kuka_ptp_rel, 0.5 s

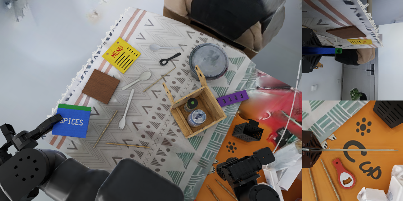R joints -85 -83 110 -149 -159 -19 -78, 231 -260 78, -8 -3 -100, -61 -79 7, 4. L joints -94 161 -141 -110 106 37 -59, 95 404 108, 92 -37 -12, 12 -2 99, 13. Camera 164 18 1035, 19 11 -98, 49 -87 0

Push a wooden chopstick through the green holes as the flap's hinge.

R: PTP_REL {A1 -3.51, A2 2.49, A3 0.50, A4 -1.97, A5 -4.90, A6 28.13, A7 -10.81}
R: GRIP(0.0)
L: PTP_REL {A1 23.19, A2 -10.65, A3 22.52, A4 -25.70, A5 20.86, A6 7.65, A7 29.98}
L: GRIP(0.0)
